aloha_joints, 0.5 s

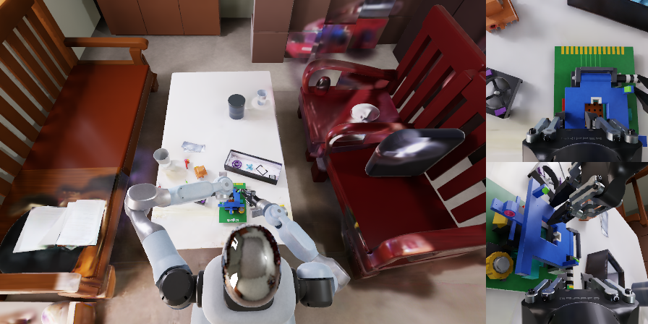R joints -49 62 -6 104 -44 -15 -32, 535 -7 82, 70 49 -53, 61 -1 79, 21. L joints 152 58 -99 -97 -151 16 -62, 494 89 71, 23 -1 -97, -1 -100 0, 30. Camera -90 32 1383, 53 -3 -85, -3 -100 2
[2.659, 1.006, -1.731, -1.692, -2.638, 0.272, -1.074, 0.29, -0.857, 1.083, -0.105, 1.811, -0.771, -0.260, -0.556, 0.20]

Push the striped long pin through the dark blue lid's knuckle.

[2.659, 1.006, -1.731, -1.692, -2.638, 0.272, -1.074, 0.00, -0.876, 1.083, -0.115, 1.798, -0.796, -0.247, -0.509, 0.22]
